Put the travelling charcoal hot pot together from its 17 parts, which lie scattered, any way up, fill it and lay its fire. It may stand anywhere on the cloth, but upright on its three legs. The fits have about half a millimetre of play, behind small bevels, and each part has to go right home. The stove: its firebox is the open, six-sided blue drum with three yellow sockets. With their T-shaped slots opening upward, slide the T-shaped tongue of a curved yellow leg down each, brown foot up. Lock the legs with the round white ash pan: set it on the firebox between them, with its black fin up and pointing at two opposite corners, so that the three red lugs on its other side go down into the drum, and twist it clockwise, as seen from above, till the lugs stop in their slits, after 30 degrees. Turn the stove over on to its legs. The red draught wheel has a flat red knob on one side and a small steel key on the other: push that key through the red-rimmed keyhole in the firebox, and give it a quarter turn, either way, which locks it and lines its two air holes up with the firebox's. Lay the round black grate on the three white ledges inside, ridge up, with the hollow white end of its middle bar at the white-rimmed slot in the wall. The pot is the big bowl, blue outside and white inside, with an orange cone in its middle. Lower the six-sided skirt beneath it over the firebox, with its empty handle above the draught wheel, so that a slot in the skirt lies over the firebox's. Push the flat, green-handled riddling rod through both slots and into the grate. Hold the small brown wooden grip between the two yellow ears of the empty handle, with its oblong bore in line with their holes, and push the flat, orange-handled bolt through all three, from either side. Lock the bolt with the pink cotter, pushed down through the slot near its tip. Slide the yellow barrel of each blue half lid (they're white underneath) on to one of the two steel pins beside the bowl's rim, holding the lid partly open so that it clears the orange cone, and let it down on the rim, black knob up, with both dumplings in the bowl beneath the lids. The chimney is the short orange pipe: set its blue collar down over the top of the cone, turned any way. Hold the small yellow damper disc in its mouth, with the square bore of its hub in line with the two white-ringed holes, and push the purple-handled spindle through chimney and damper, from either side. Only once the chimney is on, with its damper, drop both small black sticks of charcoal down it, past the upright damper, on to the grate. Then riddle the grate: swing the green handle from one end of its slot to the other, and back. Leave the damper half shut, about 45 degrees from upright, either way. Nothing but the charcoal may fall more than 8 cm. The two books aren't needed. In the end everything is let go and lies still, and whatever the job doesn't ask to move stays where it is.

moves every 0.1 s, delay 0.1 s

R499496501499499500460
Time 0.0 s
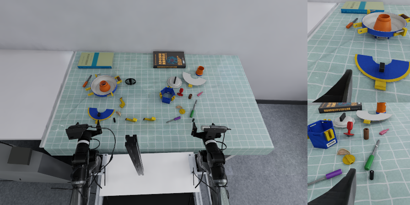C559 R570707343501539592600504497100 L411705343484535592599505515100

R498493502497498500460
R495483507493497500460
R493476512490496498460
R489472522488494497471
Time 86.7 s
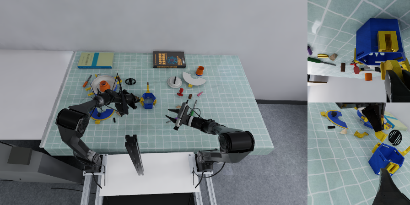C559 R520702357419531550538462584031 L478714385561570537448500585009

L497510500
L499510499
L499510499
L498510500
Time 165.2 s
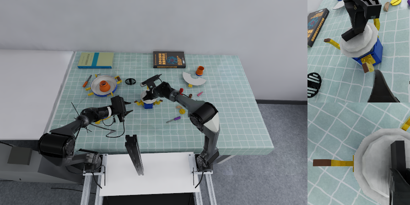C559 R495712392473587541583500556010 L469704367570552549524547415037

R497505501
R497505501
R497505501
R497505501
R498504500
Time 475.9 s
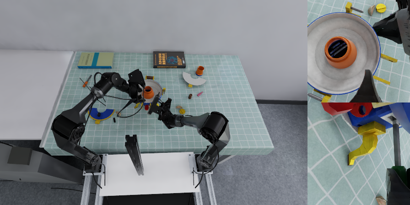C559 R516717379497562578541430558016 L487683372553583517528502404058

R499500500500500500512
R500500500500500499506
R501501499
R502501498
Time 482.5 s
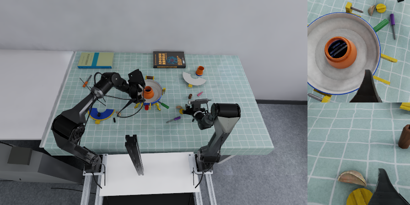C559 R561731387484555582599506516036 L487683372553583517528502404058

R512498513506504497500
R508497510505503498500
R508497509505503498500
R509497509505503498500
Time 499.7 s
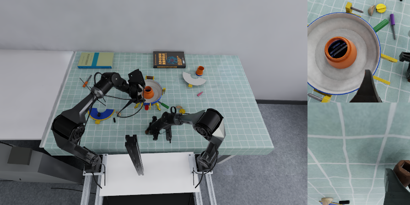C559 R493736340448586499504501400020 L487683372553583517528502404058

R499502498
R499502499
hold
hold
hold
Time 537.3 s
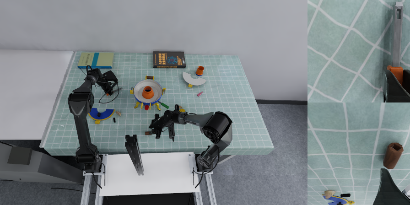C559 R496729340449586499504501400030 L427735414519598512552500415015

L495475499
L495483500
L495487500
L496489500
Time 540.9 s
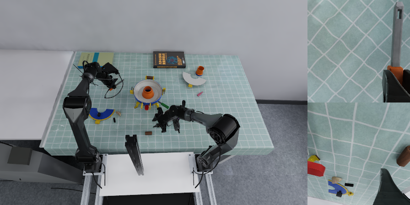C559 R503722349449586507520519404030 L438712409526595519569496428015

R516485516513488498500 L531472481498488488490
R517485515513488497500 L530472479498488488490
R518485515513488496500 L530472477497488488490
R517486515513489496500 L529474478497489488490
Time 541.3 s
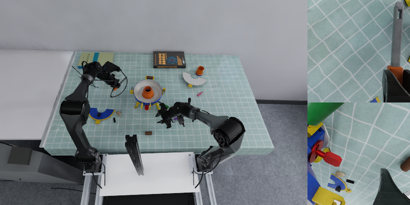C559 R508717354450585513531532410030 L446702403534591523578487438015

R519486515513489496500 L529474477497489488490
R520485515513489495500 L528474475496489487490
R519486513513489495500 L526475475496489488490
R520485513513489494500 L526475474495490487490
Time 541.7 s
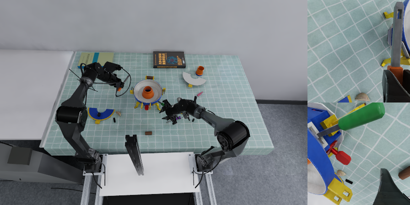C559 R514713359452586518542541419030 L454693396541588525583476449015

R522485513514489493500 L526475472495490487490
R521486512513490493500 L524477473495491487490
R522486511512490492500 L526478471494490486490
R523486511512490492500 L528479470493490485490
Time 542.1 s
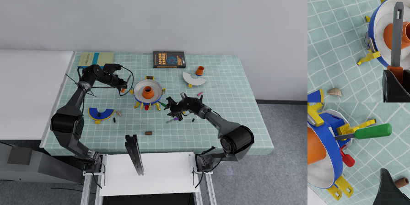C559 R521708362455586525553548430030 L461684388548583527585463461015

R518489509510491493500 L524484476494492487490
R514492507508493495500 L527489480493491486490
R511493505506494495500 L531492482492490484490
R508495505506495496500 L535496485491488482490
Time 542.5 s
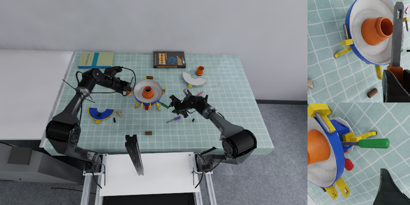C559 R527705365458586530561551440030 L469679379557578526582450473015

R505498505507495496500 L536498487490487481490
R505500508510493494500 L534500489490487482490
R506501511514491492500 L532501490489487482490
R507501514518489490500 L529502490488486483490
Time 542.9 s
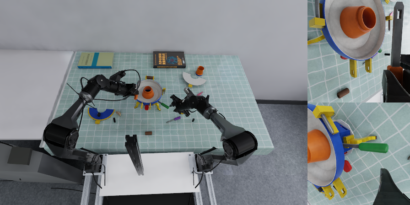C559 R529704366461586533567552447030 L479680373567570525574433491015

R507501515520488489500 L527502489488486484490
R506499515520487488500 L524503489487485484490
R505498514520487488500 L522503489487486485490
R503498510515490492500 L515502494491490490490
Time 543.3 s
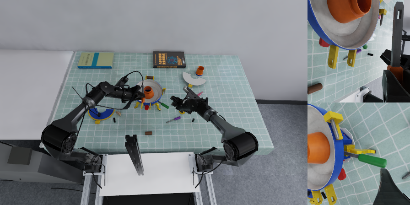C559 R532705371466583544578551465030 L488681369574563526562422512015

R502497509514491493500 L512502495492490491490
R501497508513491493500 L510503495492491492490
R501496508513491493500 L509504494492491492490
R500497506510493494500 L507502497494493494490
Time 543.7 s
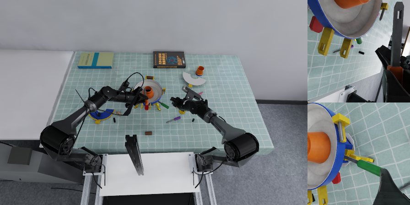C559 R533705373468579552585548479030 L491683366576559527553419526015

R499497505509494495500 L506502497495493495490
R498497505509494495500 L505502497495493495490
R498496505510493495500 L505504496494493495490
R499496505510493495500 L506504496493493494490
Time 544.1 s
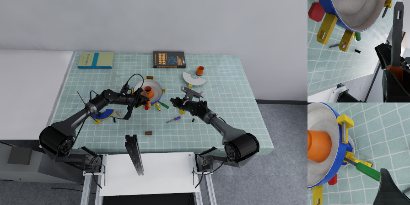C559 R534704374469577556589545488030 L493684364577557528547419535015

R499496505509493495500 L505504497494494495490
R498496504507495497500 L503502499497496497490
R498497503505497498500 L502500500499497498490
R498498502504498499500
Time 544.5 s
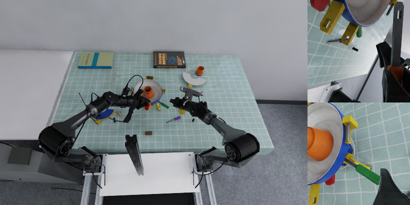C559 R534704375469575559591541495030 L494685363578555529542419542015

R498498501503499499500
R498498501
R498498501
R498498501
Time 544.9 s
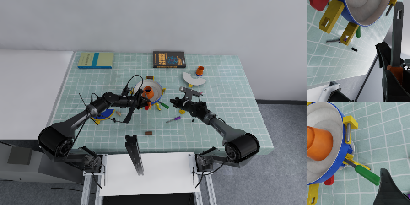C559 R534704375470574560592540496030 L494685363578555530541419543015

R498498501
R498498501
R498498501
R498498501
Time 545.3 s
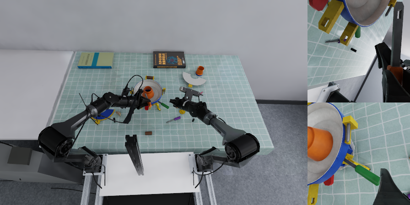C559 R534704375470574560592540496030 L495685363578555530540419543016

R498498501
R498498501
R498496503508494497500 L502504497496497498490
R497494505513490493500 L503507493492493495490
R496492506517487491500 L503508493491492495490
R495491506518486490500 L502506495492493496490
R494490505519485489500 L501502498495496498490
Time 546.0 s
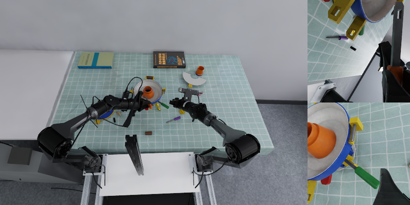C559 R533702377469569565594533509030 L495687361578554531534421551016

R493489504520485489500 L501500499497498499490
R492489502520485489500
R490488501520485489500
R489488499519485489500
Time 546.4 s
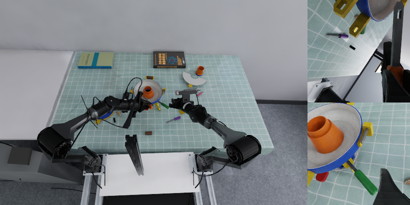C559 R532700378466560573594518529030 L496687360578554531532422554016

R488488498519485489500
R488488497519485490500
R487488495520484490500
R486487493520484490500
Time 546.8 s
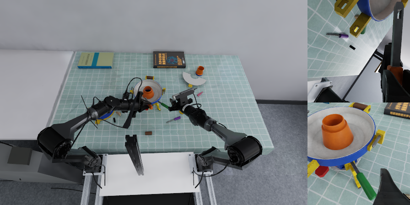C559 R529697377461550577589500545030 L496687360578554531532423555016

R484487491520484491500
R484487490520484491500
R484487488520484492500
R483487486520484492500
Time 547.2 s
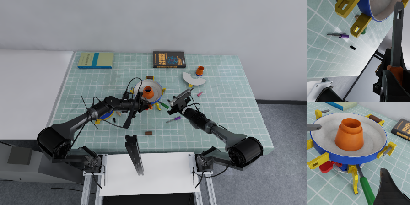C559 R525694375452539579579480558030 L496687360578554531532423555016

R483487484520484492500
R482488482520484493500
R482488480519484493500
R482488478520484494500
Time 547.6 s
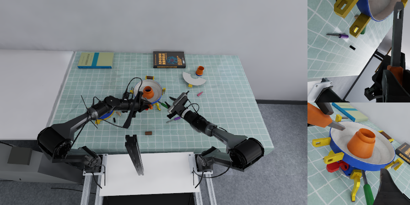C559 R520690370442528576566461564030 L496687360578554531532422554016

R483488477520484494500
R483488474520484495500
R483489473520484495500
R484489471519484496500
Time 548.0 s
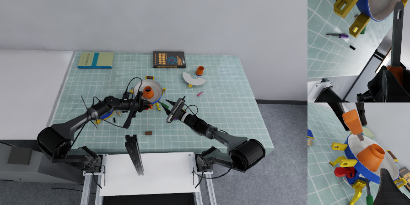C559 R515687363431518570551443564030 L496687360578554531532422554016

R486490473518486497500
R489492477514488498500
R491494481511490499500
R493494483509492500500
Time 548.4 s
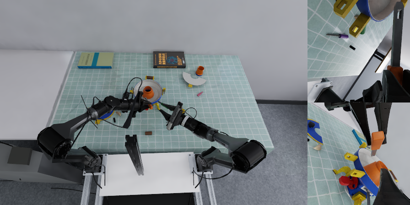C559 R511685356422510562538430560030 L496687360578554531532422554016

R494495485508493500500
R495496487507494501500
R495496488506494501500
R496497491504496501500
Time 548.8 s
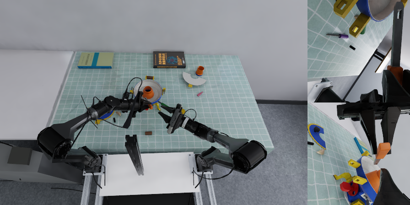C559 R509684352418506557534424556030 L496687360578554531532422554016

R497498491504496500500
R497498490504496500500
R497498490504496500500
R498498493503497501500
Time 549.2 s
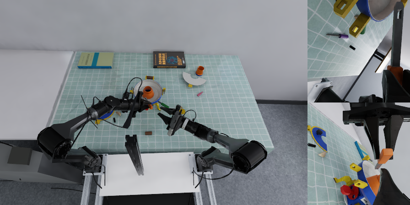C559 R508683350416504554531422554030 L496687360578554531532422554016

R498498495
R498498497
R499499497
R499500497
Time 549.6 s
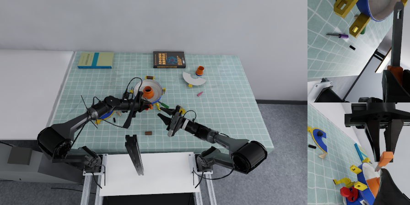C559 R508683349416503553531421553030 L496687360578554531532422554016

R499500498
R499500498
R499500498
R499500498
R499500498
R499500498
R499500498
R499500498
R497500499
R495501500
R492501503
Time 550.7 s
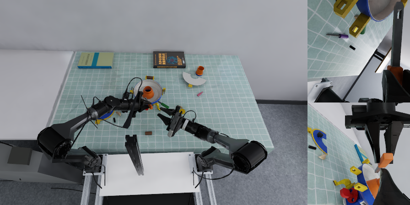C559 R507683348415503553530421553030 L496687360578554531532422554016

R489501507499500502500
R487499510
R486497511
R487497511
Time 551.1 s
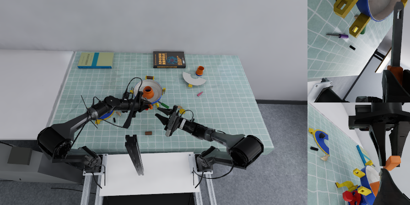C559 R504684350414503552529421554030 L496687360578554531532422554016

R488497510
R492497507
R492497506
R492497506
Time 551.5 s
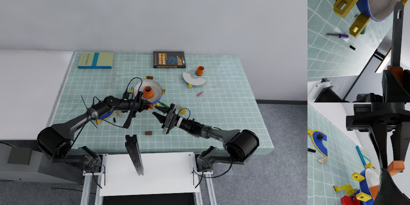C559 R501684352414503552530421554030 L496687360578554531532422554016

R492498507
R492498507
R492498507
R493498506
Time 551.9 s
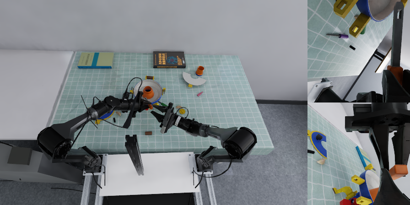C559 R499684353414503552530421554030 L496687360578554531532422554016

R494498505
R496498504
R498498503
R498499503
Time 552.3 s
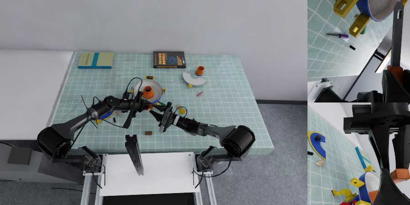C559 R497683354414503552530421554030 L496687360578554531532422554016

R499499503
R499499503
R499499503
R499499503
R499499503
R499499503
R499499503
R499499502
R499499502
hold
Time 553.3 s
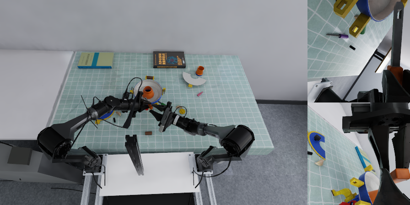C559 R497684355415503552531422554030 L496687360578554531532422554016

hold
hold
hold
R500499499500499501470
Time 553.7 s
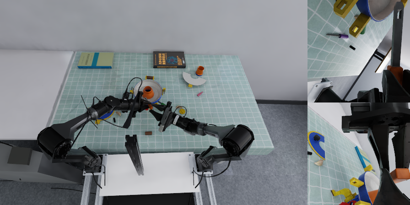C559 R497683355415503552531422554030 L496687360578554531532422554016

R500499499500499501470
R500500499500499501484
R499500498500499500485
R499500498500499500485
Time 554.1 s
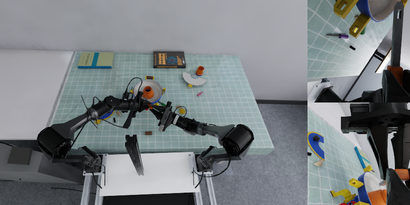C559 R497683355415502552531422554016 L496687361578554532532422554016

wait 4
L500500500500500499514
L500500500500500499514
L500501500500500500511
hold
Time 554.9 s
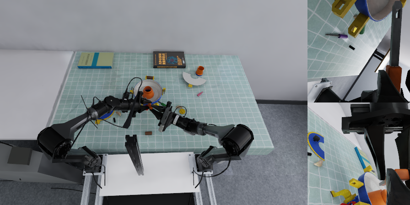C559 R497683355415502552531422554016 L496687361578553532532422554027

hold
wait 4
L497500499
L494498499
L488494496
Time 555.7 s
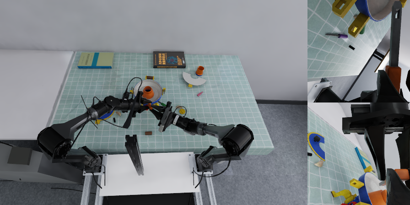C559 R497683355414502552531422554016 L496687361578554532531422554028

L483490493
L480489491
L480491489
L484495490
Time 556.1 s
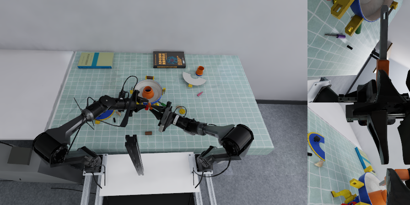C559 R497683355414502552531422554016 L491682360578553533531421553028

L488497491
L492500494
L495502496
L497503497
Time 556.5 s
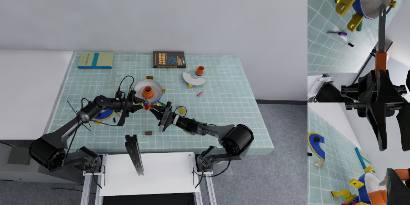C559 R497683355414502552531422554016 L488680358578553532531421553028

L498503497
L498503497
L498503497
L498503498
L498504498
L499503498
L499502498
L499502498
L499502499
L499502499
L499502498
L499502498
L499502499
L499502499
L499502498
L499502499
R501498504498501500490 L499502499
R502497508496502499490 L499502499
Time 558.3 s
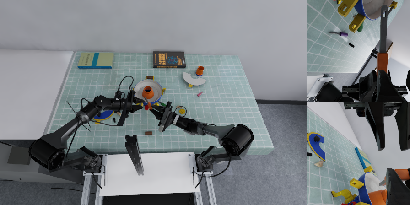C559 R497683355414502552531422554016 L487681358578553532531422554028

R508492520492506497490 L499501499
R513489530489510495490 L499501499
R520486535488514494490 L501503498501502501500
R525486535488516494490 L502504497501503502500
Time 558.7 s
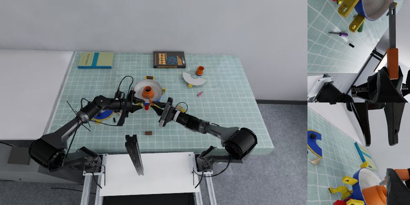C559 R499680360418508556533426558016 L487681358578553532531422554028

R524489530490515495490 L502504497502503502500
R527488528492516497490 L503507495503506505500
R530486527493517498490 L505511493504509507500
R529486524494516498490 L506511493504510507500
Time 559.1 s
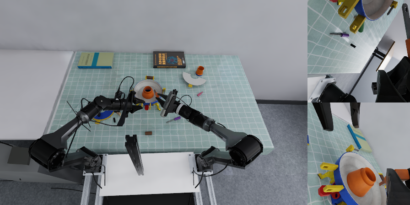C559 R507676370428517567539430560016 L487681357578554532535421551028

R533489524493517499490 L508514493505512509500
R537493525492519500490 L509515493506514510500
R532496521493516500490 L508513494506513509500
R533503519492516501490 L507513494506513509500
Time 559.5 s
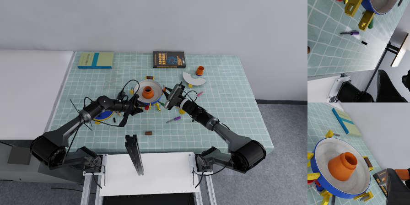C559 R516672377441523578550434557016 L489685354576560525548422541028

R536510519491518502490 L507514493507515510500
R531510516493515501490 L507512494506512508500
R533514514491515501490 L506513494506513509500
R535519513489516501490 L507514493506515509500
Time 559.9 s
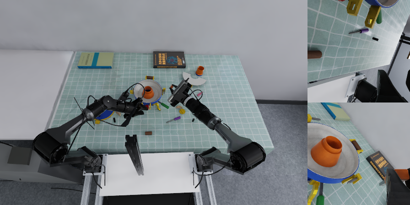C559 R526674382454528584560440553016 L490689352573565519560425529028

R530519510490514501490 L506512495505513508500
R530522507489514502490 L506514494506514509500
R532525506488514502490 L506515493507516510500
R528524504488512501490 L506518491508519511500
